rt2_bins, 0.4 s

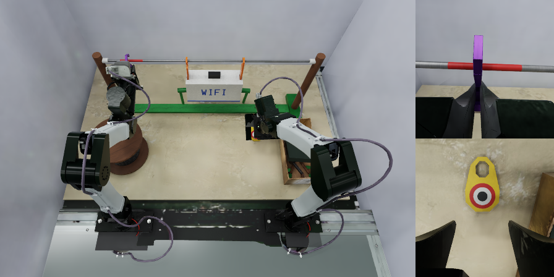R 333 -204 55, 49 2 -87, 5 -100 0, 79. L 502 285 264, 97 1 24, 1 -100 1, 7. Camera -171 11 957, 48 -1 -88, 0 -100 1

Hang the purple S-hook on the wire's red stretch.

0 128 128 128 128 128 128 24 132 128 118 128 129 128 255
